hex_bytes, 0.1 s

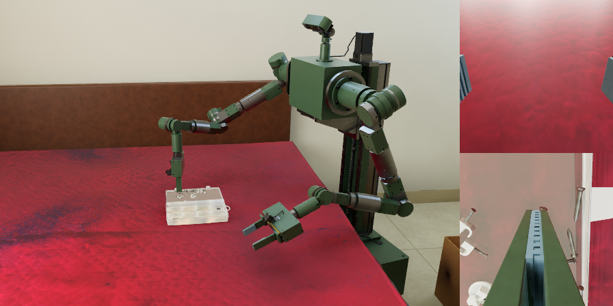R -222 848 1864, 1 100 -8, -2 8 100, 0. L 72 783 1330, -87 38 -31, -33 -1 94, 86. Camera 874, 0 34 94, 100 0 0

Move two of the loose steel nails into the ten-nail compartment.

7F48047F380B8037EB94D800800800800800800000
